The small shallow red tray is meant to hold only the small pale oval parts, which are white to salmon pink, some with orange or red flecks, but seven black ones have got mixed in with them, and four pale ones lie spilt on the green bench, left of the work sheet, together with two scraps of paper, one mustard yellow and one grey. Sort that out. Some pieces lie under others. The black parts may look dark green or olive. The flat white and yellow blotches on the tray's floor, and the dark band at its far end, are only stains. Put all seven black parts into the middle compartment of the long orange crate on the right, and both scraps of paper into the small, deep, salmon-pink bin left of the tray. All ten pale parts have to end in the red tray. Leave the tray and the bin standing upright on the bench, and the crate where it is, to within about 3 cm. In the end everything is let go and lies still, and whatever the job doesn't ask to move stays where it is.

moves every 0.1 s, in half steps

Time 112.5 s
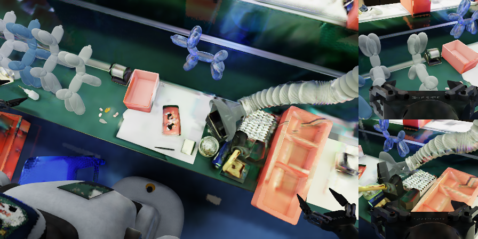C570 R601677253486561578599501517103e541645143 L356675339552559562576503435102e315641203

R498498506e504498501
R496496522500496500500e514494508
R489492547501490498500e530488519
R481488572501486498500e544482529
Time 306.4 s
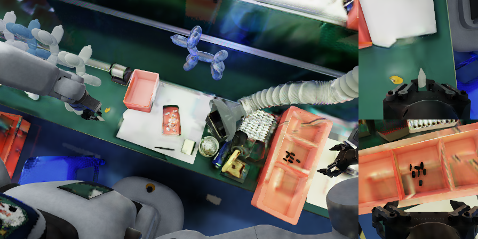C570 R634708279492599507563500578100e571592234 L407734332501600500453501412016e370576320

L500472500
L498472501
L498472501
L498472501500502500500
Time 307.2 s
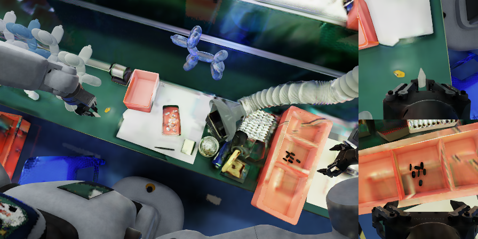C570 R634708279492599507563500578100e571592234 L406722332501600500452500412016e367567312

L498472501
L498472501
L498472501500502500500
L499472502
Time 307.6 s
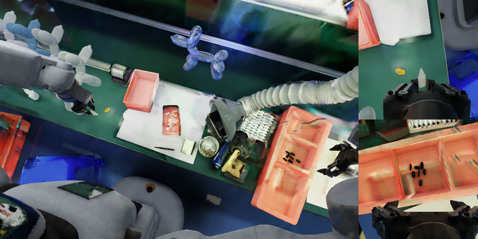C570 R634708279492599507563500578100e571592234 L406717332501600500452500413016e366563309

L499472504
L499482502
L499494502
hold
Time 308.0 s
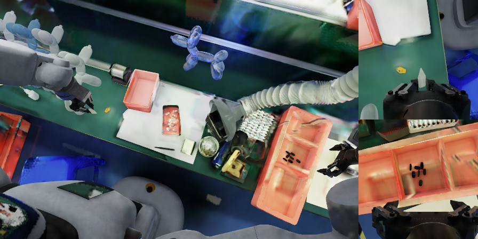C570 R634708279492599507563500578100e571592234 L406714332501600500451500413016e365562307

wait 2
L506500514500498500500e507502504
L528502548502488501500e527510520
L564504587505478497500e552522538
L602506615507470496500e571534550
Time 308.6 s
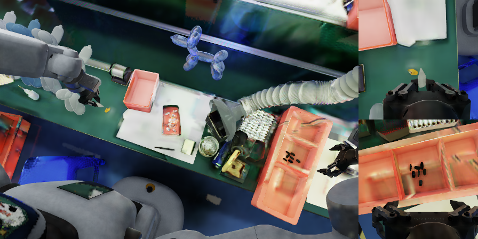C570 R634708279492599507563500578100e571592234 L414715343501600500462501407016e372565312

L635508616505466491500e582548555
L660508601500468485500e583556553
L661508578497470482500e575558544
L641506553494476484500e561550534
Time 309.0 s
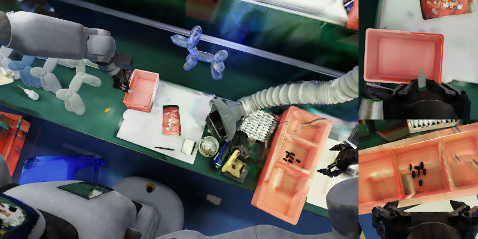C570 R634708279492599507563500578100e571592234 L445717358511599499485501401016e388575321

L591502532497486489500e538534519
L539498517500494494500e512514508
L508498507
hold
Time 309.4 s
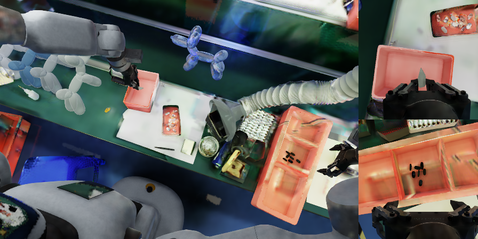C570 R634708279492599507563500578100e571592234 L453717361515599499489500401016e392579324

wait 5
L499510502
L499522502
L500528500
L500526500
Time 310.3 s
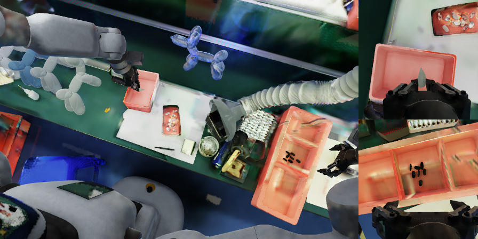C570 R634708279492599507563500578100e571592234 L453721361515599499489500401016e392581325

L502524501
L502526501
L502526501
L502526501
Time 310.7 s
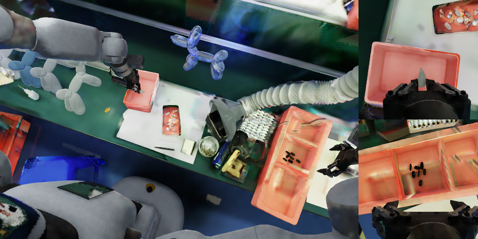C570 R634708279492599507563500578100e571592234 L453727361515599498490500401016e393585327

L502526501
L500526500
L500526500
L502526501
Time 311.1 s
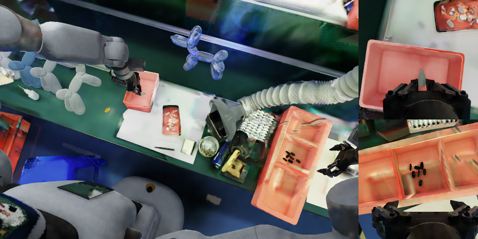C570 R634708279492599507563500578100e571592234 L453731361515599498490500401016e394588328

L500526500
L500524500
L499520502
L499518502
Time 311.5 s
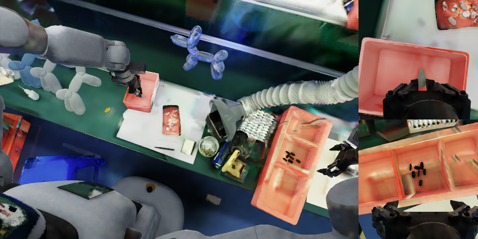C570 R634708279492599507563500578100e571592234 L453736361515599498490500401016e395591329

L499510502502502501520
L499504502501502502520
L500500500499502502514
hold
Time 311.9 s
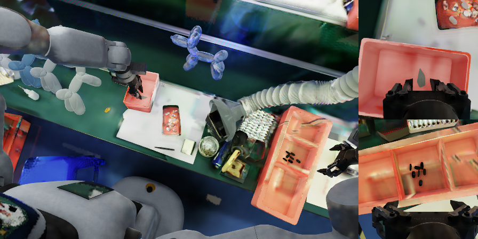C570 R634708279492599507563500578100e571592234 L453737361515599498489500401035e396592329

hold
hold
hold
L500490500
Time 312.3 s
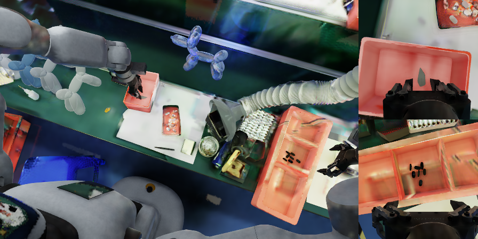C570 R634708279492599507563500578100e571592234 L453737361514599498489500401035e396591329

L500480500
L502472501
L500472500
L500472500
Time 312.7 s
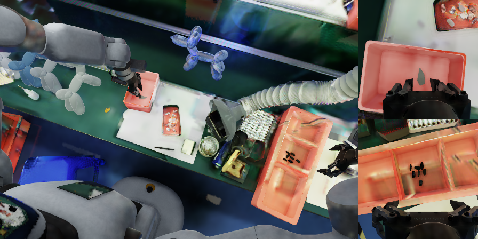C570 R634708279492599507563500578100e571592234 L453732362514599498488500401035e396588328

L498472499
L498472499
L500472500
L500472500
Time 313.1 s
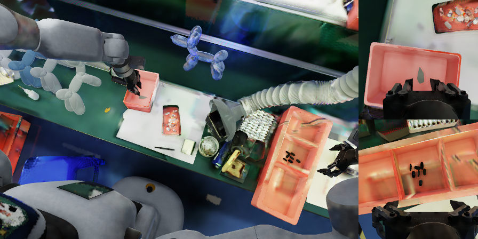C570 R634708279492599507563500578100e571592234 L453727362514599498488500401035e394584327

L500472500
L500474500
L500472500
L501472498
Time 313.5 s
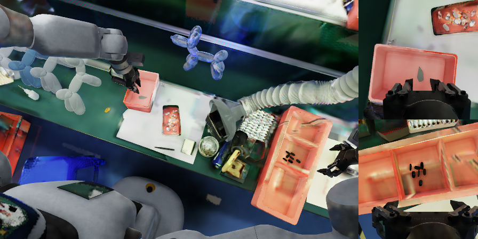C570 R634708279492599507563500578100e571592234 L453721362514599498488500401035e393581325

L500472500
L501472498
L502472501
L502472499
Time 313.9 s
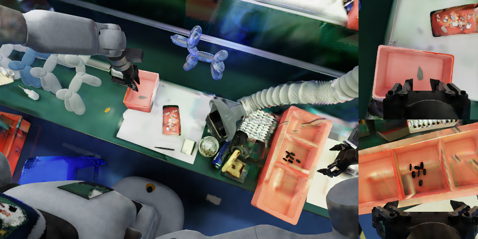C570 R634708279492599507563500578100e571592234 L453716362514599498488500401035e392578323

L502472499
L502482499
L502492501e504490493
Le506492495
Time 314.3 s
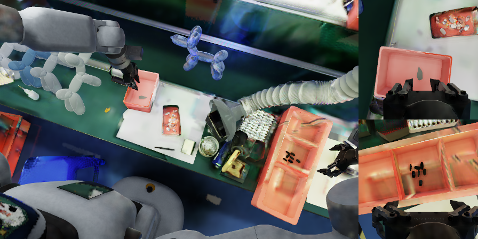C570 R634708279492599507563500578100e571592234 L453714362514599498489500401035e392576322

hold
hold
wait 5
L497500497500496500500e497496497
L485504494500488500500e495492494
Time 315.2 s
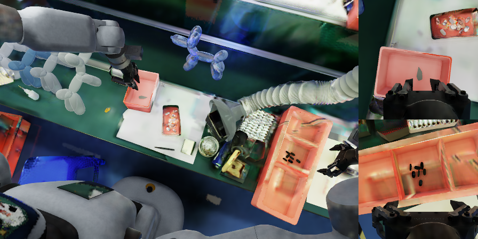C570 R634708279492599507563500578100e571592234 L453713361515599499491500400035e392575321

L468510489498480499500e492484491
L449514481498470501500e489480487
L434514477497460503500e486476483
L418516472496456507500e485474481
